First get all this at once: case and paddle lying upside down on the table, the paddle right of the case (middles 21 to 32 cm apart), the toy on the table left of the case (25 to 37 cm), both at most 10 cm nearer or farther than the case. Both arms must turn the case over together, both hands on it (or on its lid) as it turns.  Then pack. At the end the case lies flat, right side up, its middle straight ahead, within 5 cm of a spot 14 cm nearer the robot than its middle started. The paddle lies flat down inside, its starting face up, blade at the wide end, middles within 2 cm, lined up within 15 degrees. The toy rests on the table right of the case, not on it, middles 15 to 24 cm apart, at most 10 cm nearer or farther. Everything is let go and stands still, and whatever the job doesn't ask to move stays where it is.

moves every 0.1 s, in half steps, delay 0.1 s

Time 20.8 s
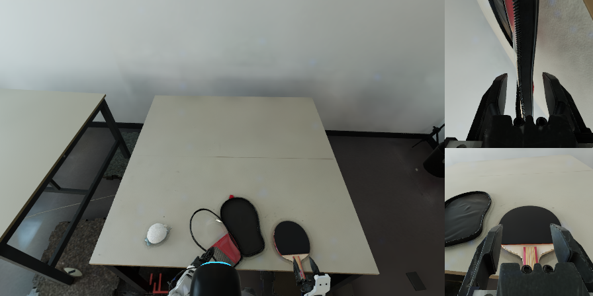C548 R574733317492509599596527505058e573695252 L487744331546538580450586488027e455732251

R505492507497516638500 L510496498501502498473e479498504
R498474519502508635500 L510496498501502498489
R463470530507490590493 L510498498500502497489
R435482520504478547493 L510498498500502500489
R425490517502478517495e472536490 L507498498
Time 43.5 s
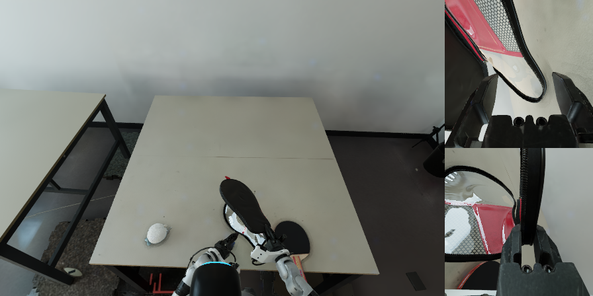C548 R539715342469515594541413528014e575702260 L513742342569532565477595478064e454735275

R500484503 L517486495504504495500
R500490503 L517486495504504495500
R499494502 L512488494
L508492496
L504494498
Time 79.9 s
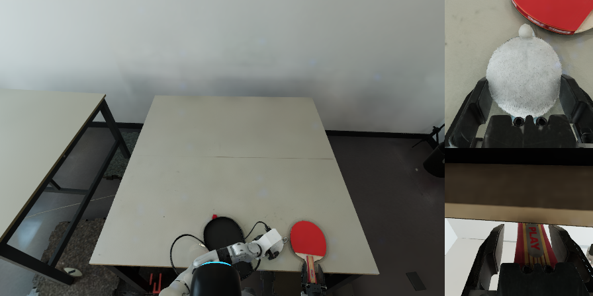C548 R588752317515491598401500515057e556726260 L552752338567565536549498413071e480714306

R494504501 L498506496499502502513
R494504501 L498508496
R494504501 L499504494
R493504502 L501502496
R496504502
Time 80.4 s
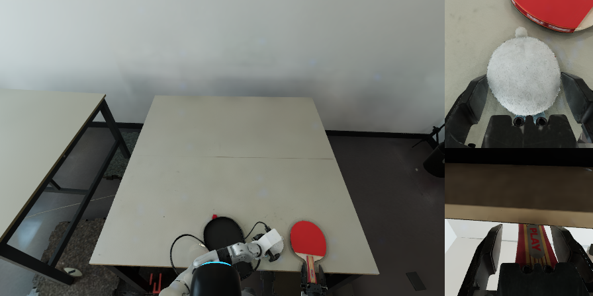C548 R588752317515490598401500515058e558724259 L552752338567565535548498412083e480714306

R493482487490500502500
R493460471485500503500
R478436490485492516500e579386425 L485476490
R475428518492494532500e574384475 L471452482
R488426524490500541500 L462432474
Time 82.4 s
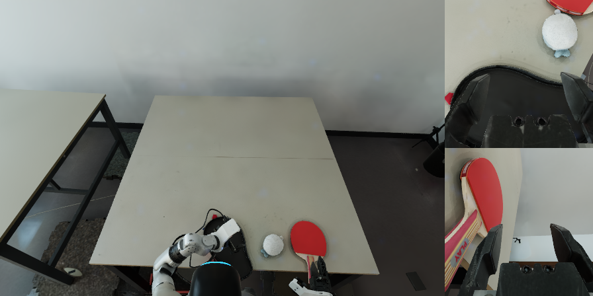C548 R587733317514509599533406504058e572694246 L509728340571559539549498413083e442714306

R502492501516508585500 L432470525505496491500
R501494498517508588500 L433468526505496491500
R503494500517508593500 L429470525505496491500
R503492500516508585500 L432472525505494494500
R504490498515508589500 L428472522505498497500
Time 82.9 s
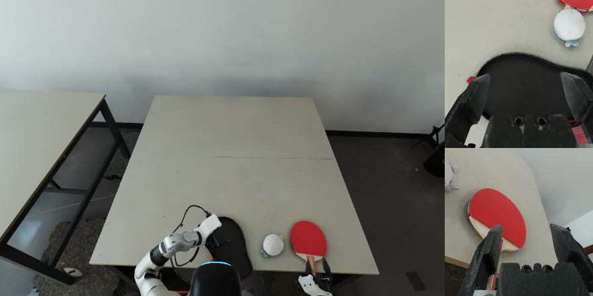C548 R587733317513509599584446494058e572697246 L494724343573556540550496414083e430709301

R504492498516508598500 L424474518504502498500
R506490499516510585500 L429480518503502500500
R506506499500510554500 L431478519503502500500
R503526497483506530500 L425478517502504501500
R501532498479504517500 L427482518
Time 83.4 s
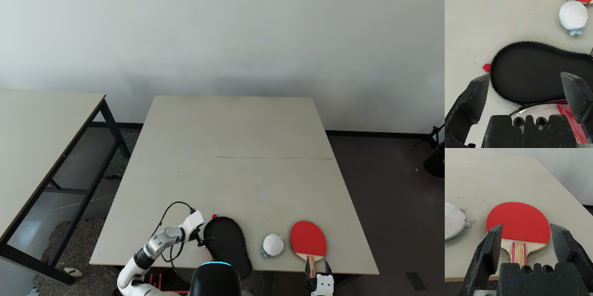C548 R588735317514516598599489487058e572696247 L479721345574558536546496411083e422702294

R501532498476504514500 L428480516502502501500
R498532499476502514500 L431480516502502501500
R498532499476502514500 L427480518503502503500
R498520499485502509500 L449486516
R500516500488502506500 L456486513
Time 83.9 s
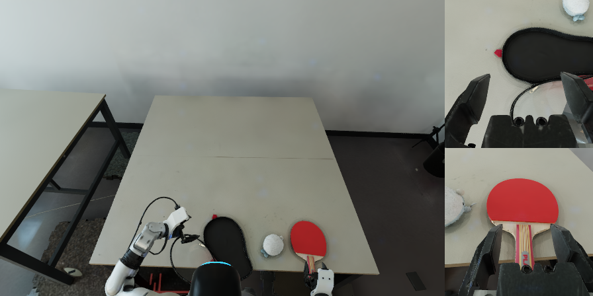C548 R588741316514532594599496486058e573693249 L469719346575558532542495410083e418697290

R500514500488502506500 L458488510503498503500
R500514500489500507500 L457486512
R500512500491500505500 L462486513
R500508500493500505500 L466488511504498501500
R499508502493500502500 L467488509
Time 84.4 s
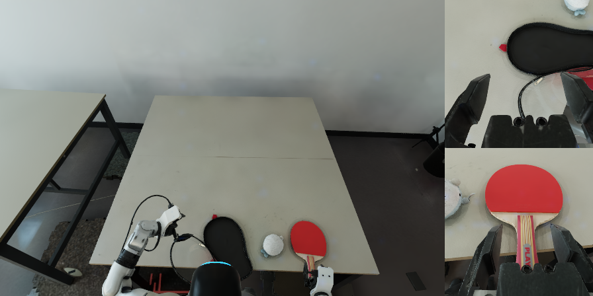C548 R588745316514540591599499486058e574691250 L463718346575558531541495409083e417695288

R499506502495500503500 L468490511503498503500
R500506503495500503500 L470490509
R500504503495500503500 L470490509
L477490507
R499498504 L481490508
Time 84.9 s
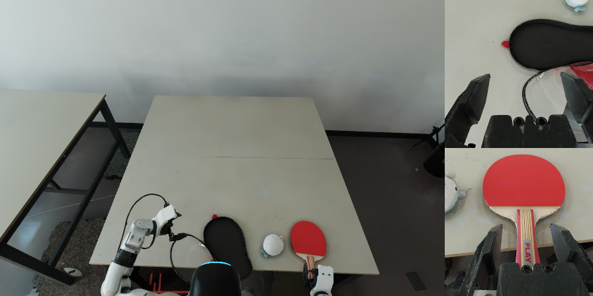C548 R588747315513545589599501485058e574691251 L460718347575559530540495408083e417695288

R499496504 L485492509
R500496503 L485490509
R500496503 L487490507
R499496504 L489490507
R502496504 L492492507
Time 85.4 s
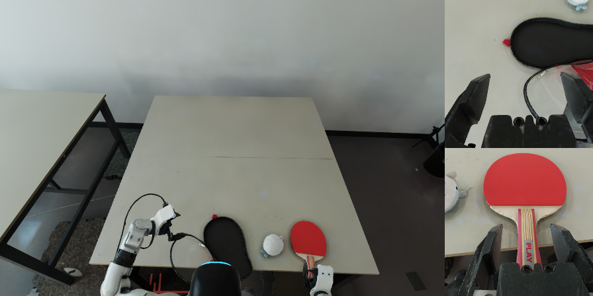C548 R588747316513545589599501485058e574691251 L459717347575559531541496409083e417694288

L493494505
L495496503
hold
hold
hold
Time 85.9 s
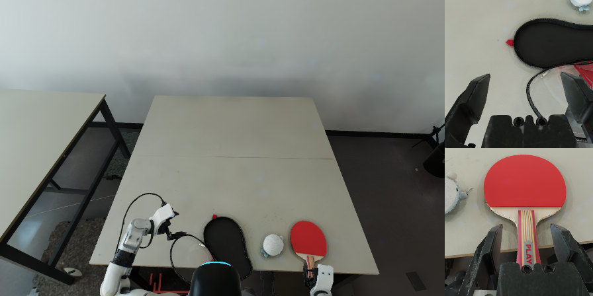C548 R588746316513544589599501485058e574692251 L458717348574559532542497409083e417694288

hold
R502514504
R502526510
R504542508
R503550503
R503544500
R503536497
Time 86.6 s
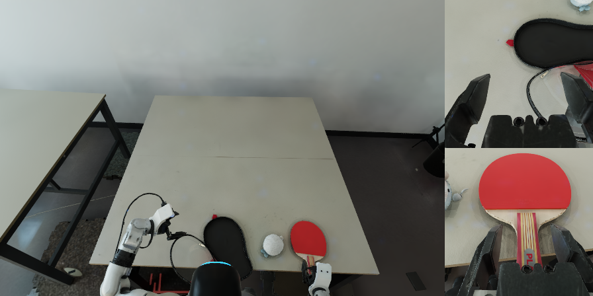C548 R589752319513542590599501485058e573698252 L458717348574559532542497409083e417694288

R501524496496500499484
R497516497497500500484
R494508498497498500490
R496506499
R496504499
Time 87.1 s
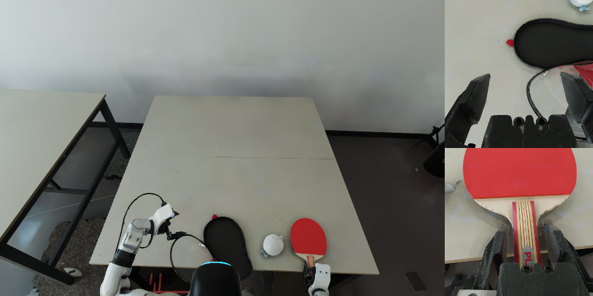C548 R589754319513543589599500485043e573700252 L458717348574559532542497409083e417694288

R496504499
R497504497
R497504497499500502460
R496504499499500502460
R498502499500500500466
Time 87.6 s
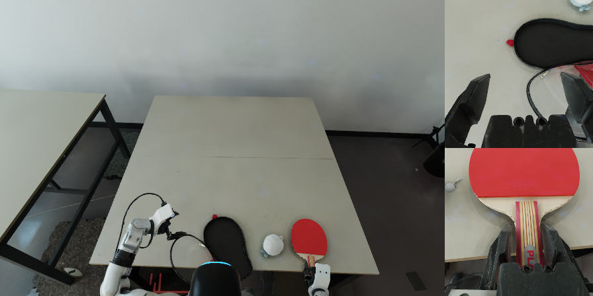C548 R589754319512544589599501486035e573700252 L458717348574559532542497409083e417694288

R498502499500500500466
R498502499500500500466
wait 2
R494478513508500499490
R491454531518500499490
R476434545527492498490
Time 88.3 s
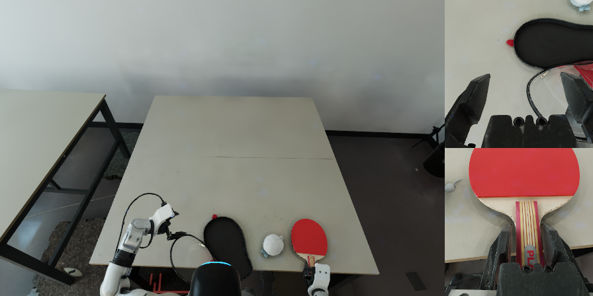C548 R587753320512542590599502486035e573700252 L458717348574559532542497409083e417694288

R471416559532486495490
R452416559532474495490
R438418558530466498490
R427428549527464498490
R422438540522468498490
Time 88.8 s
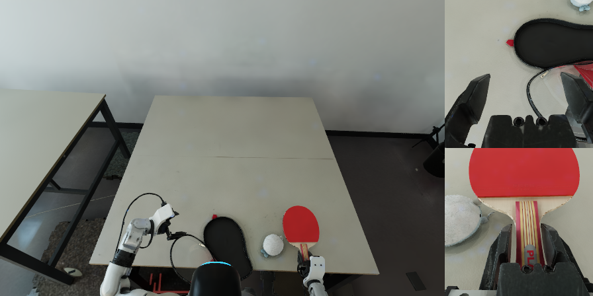C548 R578741329497527596600502502035e574699253 L458717348574559532542497409083e417694288

R438452530517476498490
R434464519513478500490
R427474511508482499490
R418478506507480501490
R411482503506480499490
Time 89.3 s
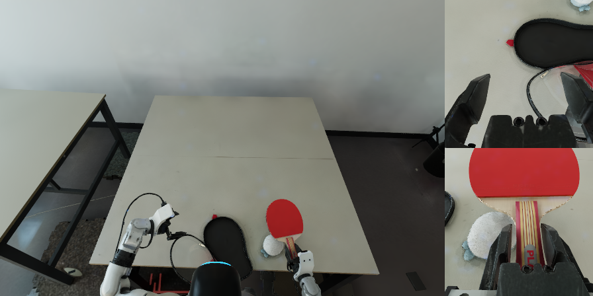C548 R562736332482522596598501518035e574699255 L458717348574559532542497409083e417694288

R411482503506480499490
R411484503504480501490
R410486500506480502490
R410488497506480502490
R411488495504480501490
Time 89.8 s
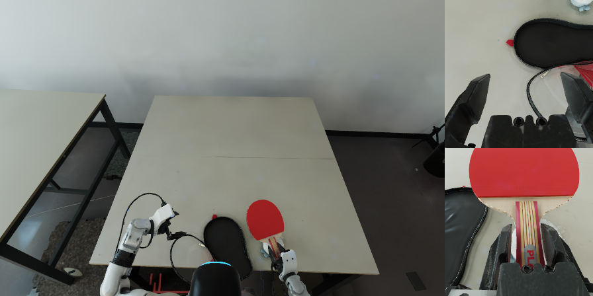C548 R543736332468521592595501532035e574702256 L458717348574559532542497409083e417694288

R414500490500482500490
R416510486496486499490
R421514483494488498490
R445506489497492497490
R455504489498492499490
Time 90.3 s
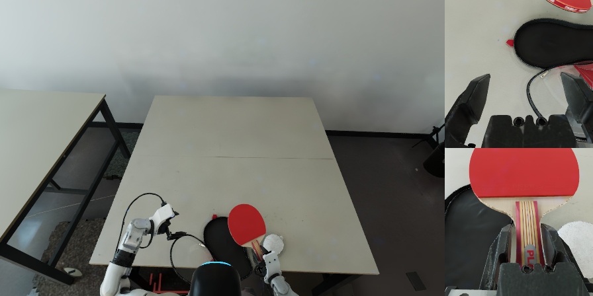C548 R529740329462527589592500539035e572707257 L458717348574559532542497409083e417694288

R459502490499494502490
R456500491500492503490
R461498491500494503490
R467496494
R471494495502496501490
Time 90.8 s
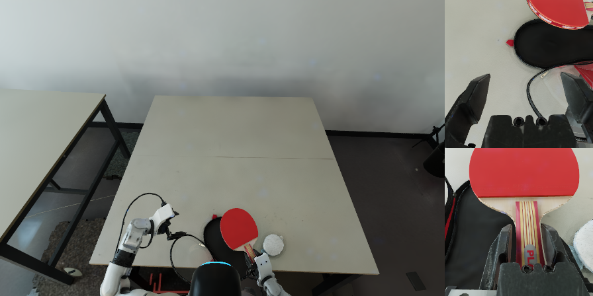C548 R524742327460530587591500541035e570710257 L458717348574559532542497409083e417694288

R474492497
R474490497503494503490
R473490496502496504490
R474490497502496504490
R478486498503496505490
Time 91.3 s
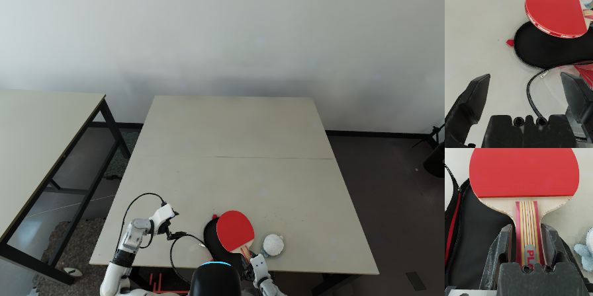C548 R520744326460533585590500543035e569712257 L458717348574559532542497409083e417694288

R486484502505496504490
R489482501506498505490
R489482501506498505490
R489482501506498505490
R492484501505498504490
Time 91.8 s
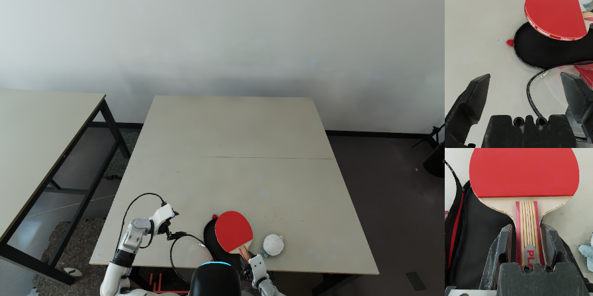C548 R519743326459531586590500543035e569713258 L458717348574559532542497409083e417694288

R493490502
R496494502
hold
hold
hold
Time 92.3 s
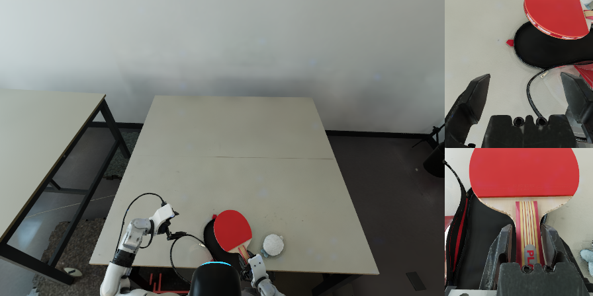C548 R518742326458530586590500544035e568715260 L458717348574559532542497409084e417694288

hold
R484510497488500496490
R465520495476502488490
R455530492466502485490
R456538485460502483490
R474540484468500485490
R485540483478498490490
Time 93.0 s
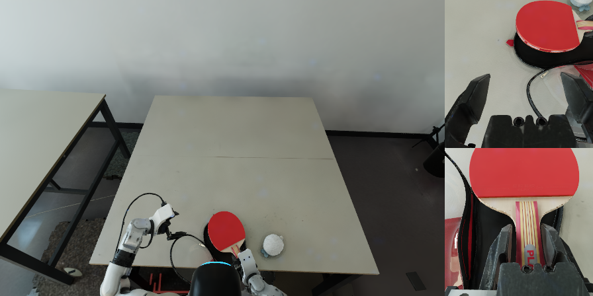C548 R510745326462547579591501542035e565719264 L458717348574559532542497409084e417694288

R499538489486500492490
R499534494489500494490
R501534498491500495490
R501532498491500495490
R501522498493500497490
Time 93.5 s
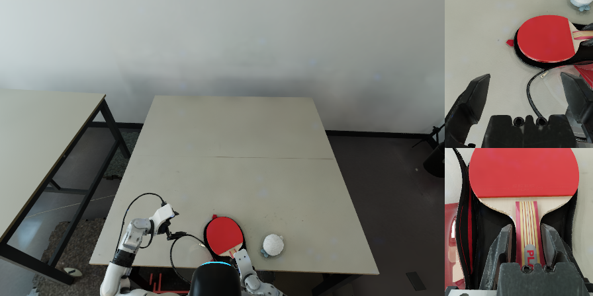C548 R510752325465555576591501542035e563721266 L458717348574559532542497409084e417694288

R501512498e502498510
R501508498497498497514
R500506497498500499511
R500506497497500500510
R502510494
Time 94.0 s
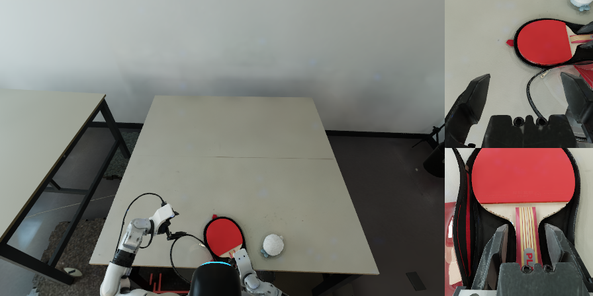C548 R510752326464555576591501542045e563721267 L458717348574559532542497409084e417694288

R503510497
R504508498
R503504500
hold
R503474497515500507500
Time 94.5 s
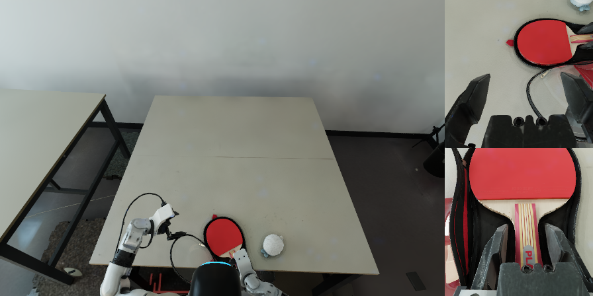C548 R510753325465556575591500542045e564720266 L458717348574559532542497409084e417694288

R502446494530500514500
R512420497543500519500
R518410499546498522500
R532426502537498517500
R533442506528500513500
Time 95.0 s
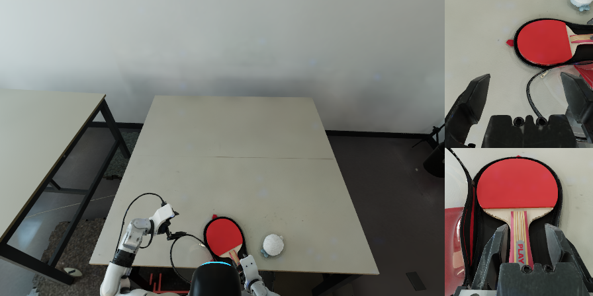C548 R515742323460535585591500542045e568715259 L458717348574559532542497409084e417694288

R531460507518500509500
R527472504513500506500
R523478503511500506500
R520484503509502505500
R519486502507502503500
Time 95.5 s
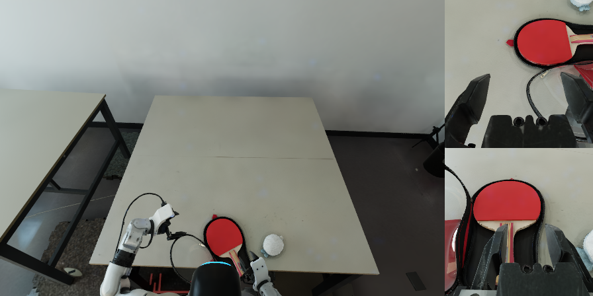C548 R521737324459525588591500542045e571708256 L458717348574559532542497409084e417694288

R517488501506500502500
R517488501506500502500
R517488501506500502500
R512492502
R507494501
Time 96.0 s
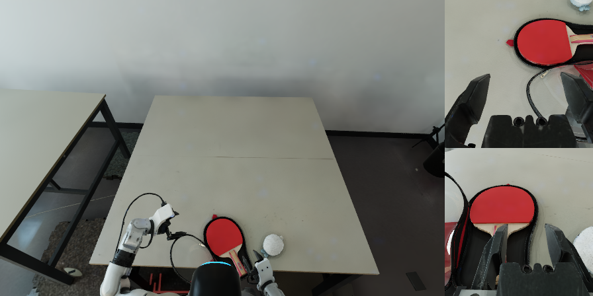C548 R523735324458522588590500543045e572706255 L458717348574559532542497409084e417694288

hold
hold
hold
hold
hold
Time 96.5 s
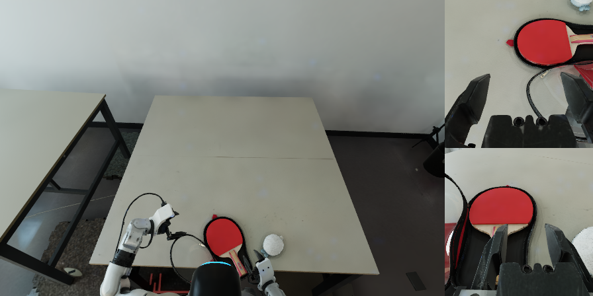C548 R524735324458521588591500543045e572705255 L458717348574559532542497409084e417694288

hold
hold
hold
hold
hold
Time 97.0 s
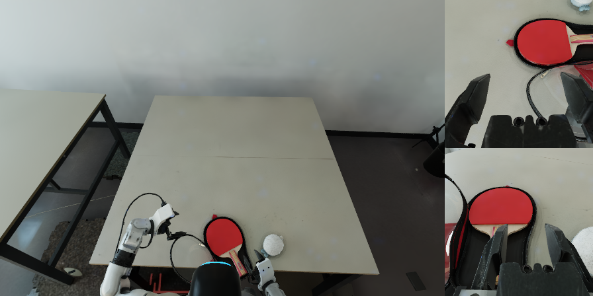C548 R524734324459521589591500542045e572705255 L458717348574559532542497409084e417694288

hold
hold
hold
hold
hold
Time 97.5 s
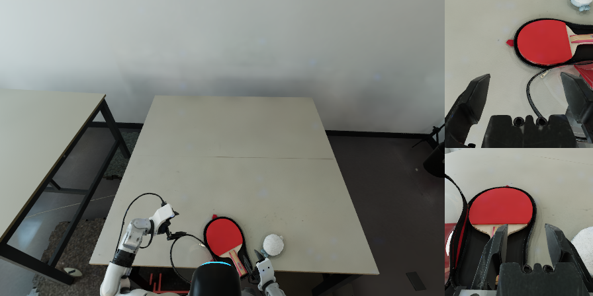C548 R524734324459521589591500542045e572705255 L458717348574559532542497409084e417694288

done
